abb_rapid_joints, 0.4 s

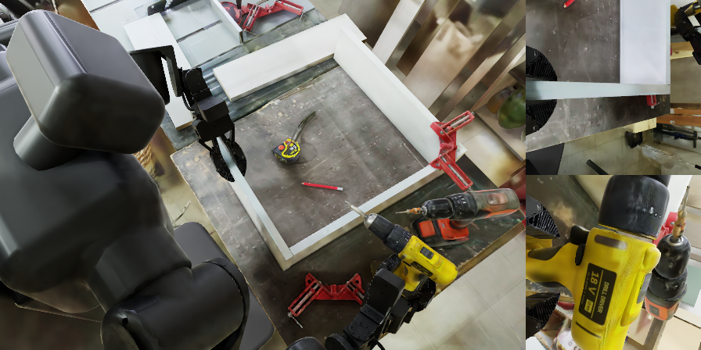R joints 36 -22 -19 -121 -6 16 13, 405 -395 93, 91 3 -42, 17 -94 30, 62. L joints 5 37 -24 -133 -15 32 -76, 251 33 103, -12 -72 -69, -99 16 0, 19. Camera 52 -307 950, 27 32 -91, 77 -64 0
T_ROB_R: MoveAbsJ [35.5,-21.6,-19.0,-120.8,-6.5,16.2,12.8], vmax, fine, tool0;
T_ROB_R: g_MoveTo 61.8;
T_ROB_L: MoveAbsJ [5.0,36.9,-23.9,-132.7,-14.9,32.3,-75.6], vmax, fine, tool0;
T_ROB_L: g_MoveTo 18.5;

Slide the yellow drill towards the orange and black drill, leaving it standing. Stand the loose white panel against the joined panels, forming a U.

T_ROB_R: MoveAbsJ [39.3,-20.9,-21.2,-123.9,-7.3,15.8,13.3], vmax, fine, tool0;
T_ROB_R: g_MoveTo 65.4;
T_ROB_L: MoveAbsJ [5.0,36.8,-24.2,-132.6,-15.1,32.5,-75.5], vmax, fine, tool0;
T_ROB_L: g_MoveTo 0.0;
